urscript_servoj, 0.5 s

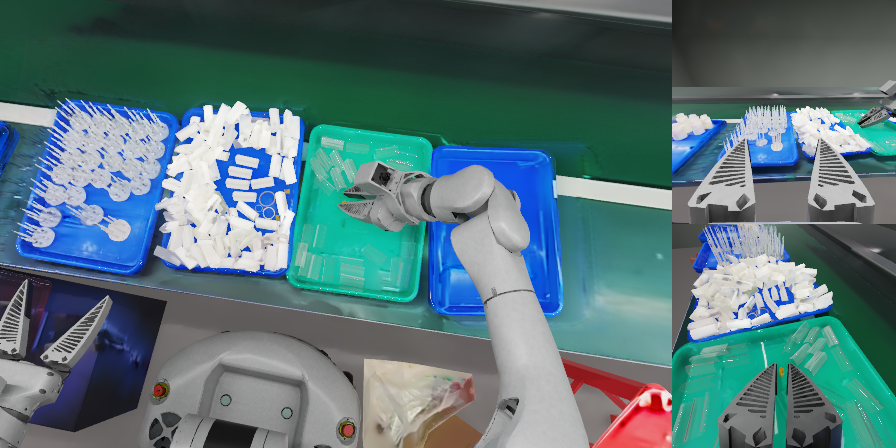R joints 18 -44 -85 -61 34 -13 59, 619 -145 28, 12 56 -82, 98 -21 0, 19. L joints 127 -3 -8 -163 -6 18 -5, 341 257 172, 93 -1 -37, 0 -100 1, 119. Camera 354 -165 947, 23 4 -97, 19 -98 1
servoj([0.3120, -0.7610, -1.4767, -1.0574, 0.5895, -0.2232, 1.0248]) # right
rq_move(215) # right
servoj([2.2194, -0.0540, -0.1454, -2.8456, -0.1063, 0.3125, -0.0959]) # left
rq_move(3) # left

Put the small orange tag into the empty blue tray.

servoj([0.3071, -0.7549, -1.4779, -1.0469, 0.5878, -0.2117, 1.0249]) # right
